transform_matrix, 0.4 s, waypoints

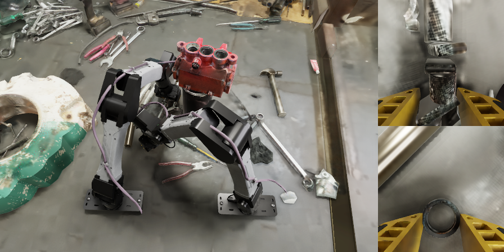R 247 131 14, 33 32 -89, 70 -71 0, 39. L 460 68 18, 21 -14 -97, -33 -94 6, 41. Camera -183 -32 854, 51 1 -86, 3 -100 0
right matrix: 0.630 0.702 0.332 0.247 0.624 -0.712 0.323 0.131 0.463 0.004 -0.886 0.014; gripper: 0.039
left matrix: 0.923 -0.326 0.206 0.460 -0.303 -0.943 -0.135 0.068 0.238 0.062 -0.969 0.018; gripper: 0.041

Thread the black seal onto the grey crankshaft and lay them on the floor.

right matrix: 0.655 0.683 0.322 0.245 0.591 -0.729 0.345 0.127 0.471 -0.036 -0.881 0.035; gripper: 0.000
left matrix: 0.903 -0.331 0.275 0.460 -0.295 -0.941 -0.164 0.070 0.313 0.067 -0.948 0.049; gripper: 0.000
